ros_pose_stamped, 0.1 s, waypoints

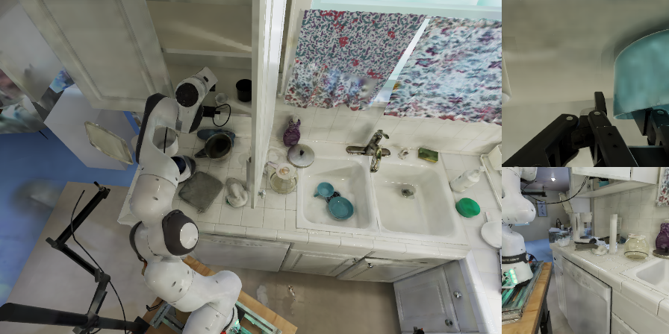R 655 502 726, 66 46 -59, -51 86 9, 30. Camera 5 -142 1517, 45 27 -85, 52 -85 0
pose: {position: {x: 0.6547, y: 0.5018, z: 0.7259}, orientation: {x: -0.216, y: 0.866, z: 0.159, w: 0.423}}
gripper: {position: 0.0300}

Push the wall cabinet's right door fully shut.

pose: {position: {x: 0.6375, y: 0.4921, z: 0.7453}, orientation: {x: -0.218, y: 0.864, z: 0.164, w: 0.423}}
gripper: {position: 0.0304}
